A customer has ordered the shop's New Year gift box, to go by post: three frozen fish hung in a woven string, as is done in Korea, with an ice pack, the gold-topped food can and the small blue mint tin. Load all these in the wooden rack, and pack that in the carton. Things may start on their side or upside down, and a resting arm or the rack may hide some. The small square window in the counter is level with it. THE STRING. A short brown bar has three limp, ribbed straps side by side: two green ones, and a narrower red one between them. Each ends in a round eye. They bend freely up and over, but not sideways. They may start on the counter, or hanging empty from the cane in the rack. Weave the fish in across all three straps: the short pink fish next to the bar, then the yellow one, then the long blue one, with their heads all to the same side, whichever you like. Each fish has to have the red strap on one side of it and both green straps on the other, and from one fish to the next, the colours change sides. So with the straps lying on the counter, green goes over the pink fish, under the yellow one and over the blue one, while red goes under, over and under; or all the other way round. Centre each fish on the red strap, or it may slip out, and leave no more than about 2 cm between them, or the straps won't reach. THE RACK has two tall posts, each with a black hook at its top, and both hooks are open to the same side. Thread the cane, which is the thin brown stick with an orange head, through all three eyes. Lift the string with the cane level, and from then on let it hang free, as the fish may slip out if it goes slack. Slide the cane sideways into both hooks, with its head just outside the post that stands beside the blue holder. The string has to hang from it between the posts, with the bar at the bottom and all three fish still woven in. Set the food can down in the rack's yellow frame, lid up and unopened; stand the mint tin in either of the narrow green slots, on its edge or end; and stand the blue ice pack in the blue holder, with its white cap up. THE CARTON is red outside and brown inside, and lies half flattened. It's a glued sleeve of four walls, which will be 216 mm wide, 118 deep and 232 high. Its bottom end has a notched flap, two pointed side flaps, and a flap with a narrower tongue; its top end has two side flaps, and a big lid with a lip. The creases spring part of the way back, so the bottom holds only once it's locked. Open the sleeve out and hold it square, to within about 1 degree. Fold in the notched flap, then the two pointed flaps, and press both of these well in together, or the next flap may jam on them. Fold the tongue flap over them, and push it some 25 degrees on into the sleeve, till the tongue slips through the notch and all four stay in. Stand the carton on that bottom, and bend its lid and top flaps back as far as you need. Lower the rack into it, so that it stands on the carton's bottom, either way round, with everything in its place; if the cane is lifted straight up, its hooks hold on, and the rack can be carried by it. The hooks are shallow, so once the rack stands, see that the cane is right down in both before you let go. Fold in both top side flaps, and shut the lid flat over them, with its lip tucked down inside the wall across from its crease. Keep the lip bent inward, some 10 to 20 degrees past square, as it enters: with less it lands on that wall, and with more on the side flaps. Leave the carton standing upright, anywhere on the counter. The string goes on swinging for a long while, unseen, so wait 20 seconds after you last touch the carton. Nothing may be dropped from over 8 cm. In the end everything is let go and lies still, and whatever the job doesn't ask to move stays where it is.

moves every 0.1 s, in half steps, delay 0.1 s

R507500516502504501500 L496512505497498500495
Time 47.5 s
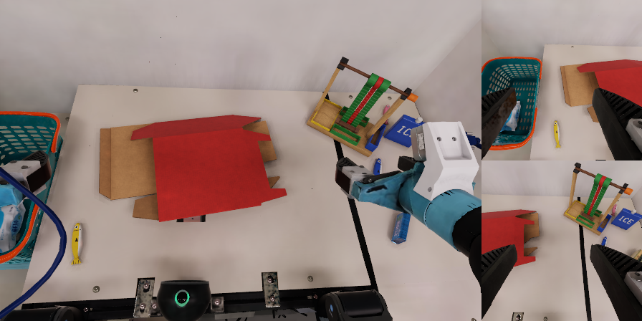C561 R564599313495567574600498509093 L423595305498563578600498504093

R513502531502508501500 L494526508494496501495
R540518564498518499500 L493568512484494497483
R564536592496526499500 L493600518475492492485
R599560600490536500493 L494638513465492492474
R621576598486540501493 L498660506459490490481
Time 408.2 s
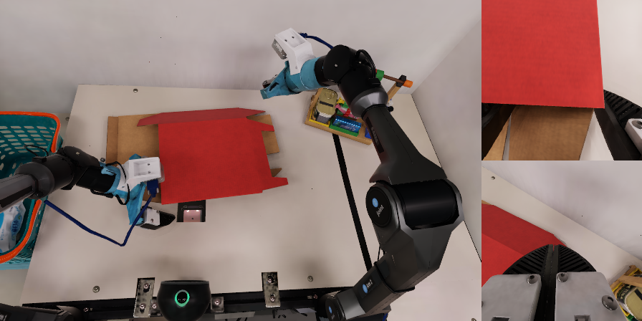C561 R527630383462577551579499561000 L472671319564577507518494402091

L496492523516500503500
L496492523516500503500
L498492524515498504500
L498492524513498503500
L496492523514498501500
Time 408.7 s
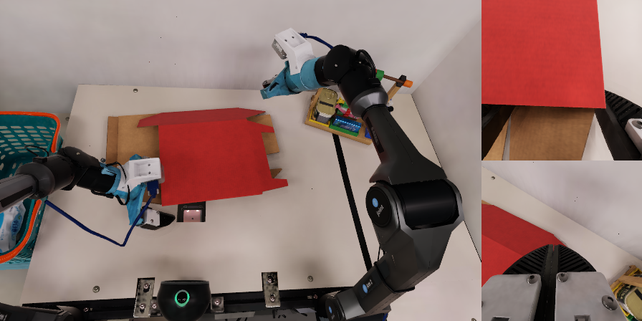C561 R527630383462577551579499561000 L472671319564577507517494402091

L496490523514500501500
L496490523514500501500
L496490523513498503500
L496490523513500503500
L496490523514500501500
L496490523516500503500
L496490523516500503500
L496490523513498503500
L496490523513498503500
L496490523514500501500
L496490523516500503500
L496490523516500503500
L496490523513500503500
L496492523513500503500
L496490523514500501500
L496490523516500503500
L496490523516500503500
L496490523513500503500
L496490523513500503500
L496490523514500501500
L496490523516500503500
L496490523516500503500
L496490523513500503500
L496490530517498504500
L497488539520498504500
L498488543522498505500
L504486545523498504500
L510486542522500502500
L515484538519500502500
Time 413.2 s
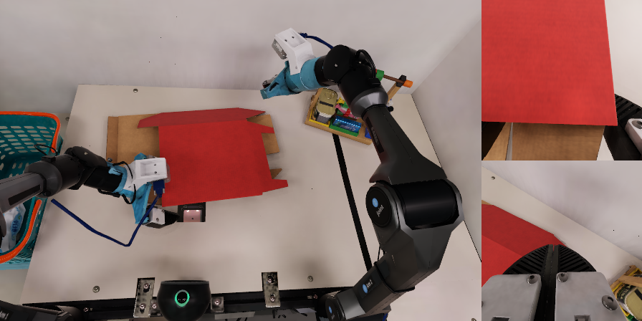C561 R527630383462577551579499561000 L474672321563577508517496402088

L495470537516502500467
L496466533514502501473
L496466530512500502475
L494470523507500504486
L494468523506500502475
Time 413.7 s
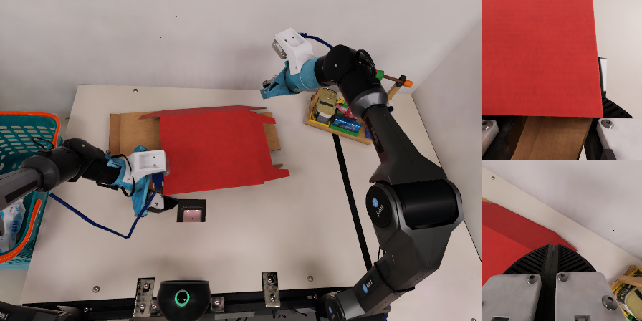C561 R527630383462577551579499561000 L474668325563577510516499401051

L495468522507500501480
L495468522506500499479
L496472520504500501487
L495472525504500501482
L494474532506498499486
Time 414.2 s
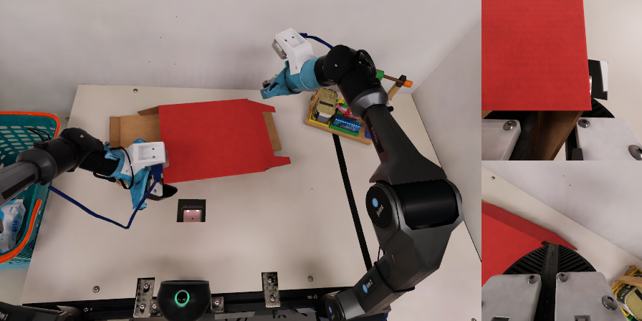C561 R527630383462577551579499561000 L474665327563577508515498401023

L493478536507498501487
L491480542507496501490
L490482544510496500486
L490482544510494500488
L493484536510494500492
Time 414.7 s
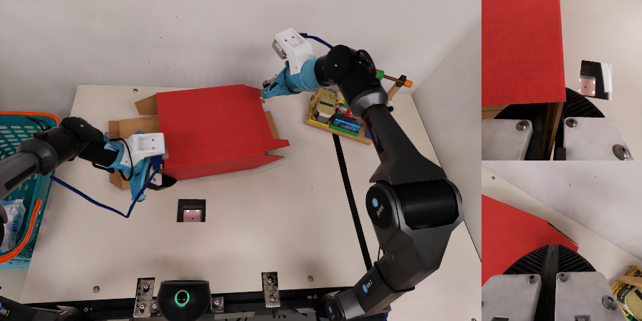C561 R527630383462577551579499561000 L473663331563577507515497401007

L494488526508496499496
L496488520510498500500
L496488520510498500500
L496486520510498500496
L496486520510498500496
L496486520510498500496
L496486520510498500496
L498486522510498500496
L498488519510498500496
L498488519510498500496
L498490519507498501496
L499490517507498501496
L497490516510498500496
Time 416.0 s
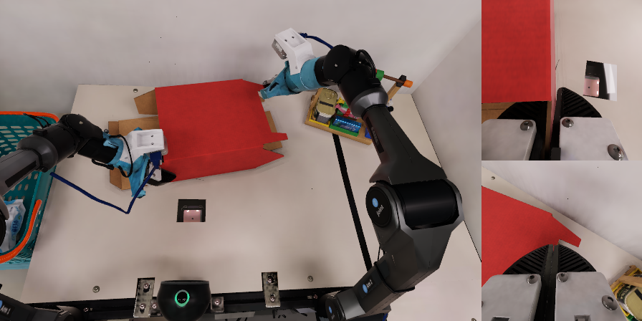C561 R527630383462577551579499561000 L473662332563577508517497401005

L499490514508500499496
L499490514509500502496
L499490514509500502496
L499490514508500499496
L499490514508498499496
L499490514508500499496
L499490514507500501496
L500490513507500501496
L500490513508500499496
L500490513508500499496
R495502493 L496490505507500501496
R487504487503500500500 L491490495507500501496
R482508478 L484488484507500501496
R483510470500500500500 L480488473507500501496
R492504478 L480490471507500501496
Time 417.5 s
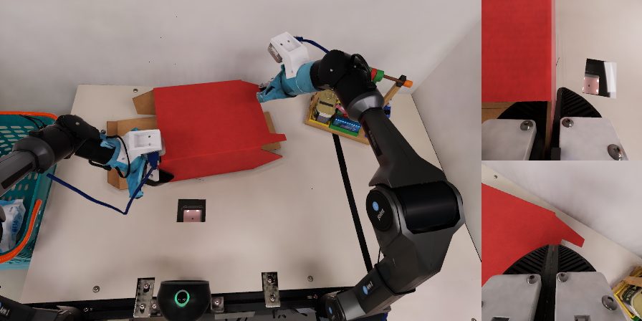C561 R525632381461577551579499562000 L471662331563577509517497402005

R499498489 L480492471506502499496
R504496495 L482492472506502499496
R505496497 L483494470506502499496
R505496497 L486494470
R505496497 L486494470
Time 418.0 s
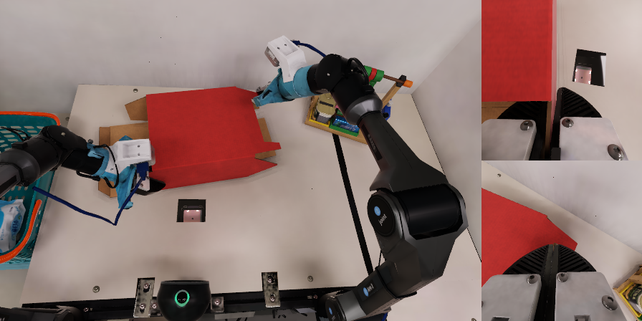C561 R524633379461577551579500562000 L467662326563577510517498402005

R505496497 L488494477
R505498497 L490494481
R504498498 L495494488
R504500498 L499492492
R504500498 L502492494
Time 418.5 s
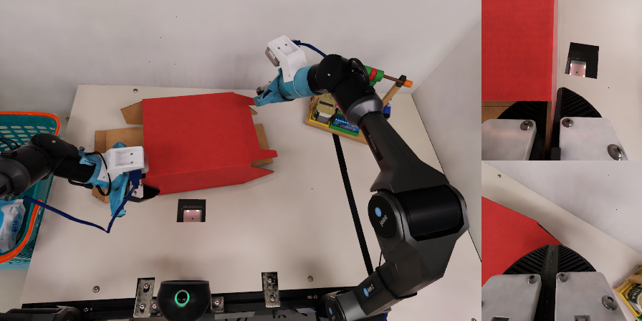C561 R524632379461577551579500561000 L464662322562577510517499401005

R504498498 L502492494
R504498498 L504492495
R504500498 L504492495
R504498498 L504492495
R504498498 L504492495
R504498498 L504492495
R504498498 L503492497
R504498498 L503494500
L502494501
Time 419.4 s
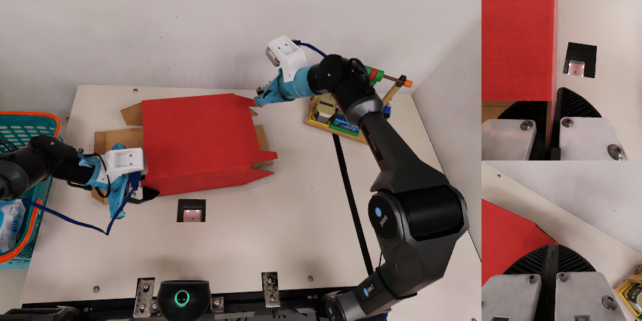C561 R524632379461577551579499561000 L464662321562577510517499401005

L502496501
L502496501
L503496503
L502496504
L502496504
L502494504
L502494504
L502496504
L502496504
L502496504
L502496504
L503496503
L502496504
R497508510502502501500 L501496506498500499496
R496516520506504502500 L499496507494500498496
R494538529506506502500 L501496506
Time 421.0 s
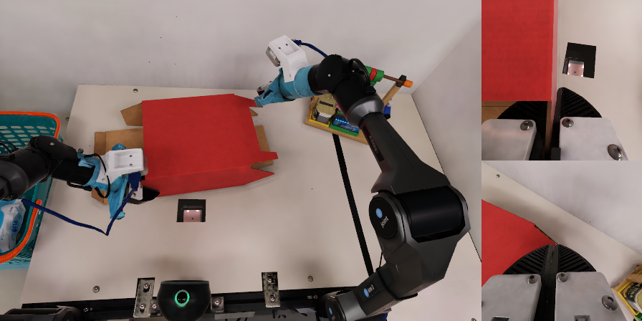C561 R524632379461576552579499561000 L464662321563577510517499401005

R490558534503506503500 L501498506
R488576524 L498502506
R487584515 L498502506
R479584503 L498502506
R472580500498498499500 L499502504
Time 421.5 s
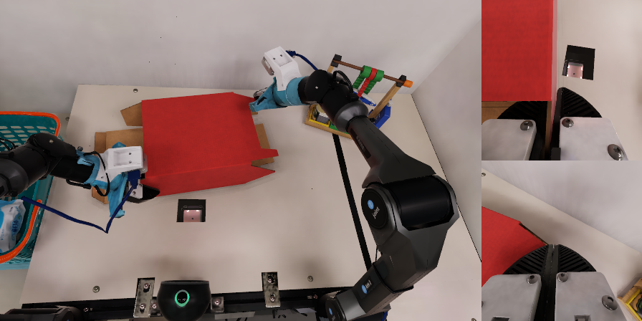C561 R523643384463574556582498558000 L465661321564577509517498401005

R458572491 L499502504
R446572484496496499500 L498504506
R451568478489496501500 L498504506
R456562474485496503500 L498502506
R477550465477486502500 L498502506
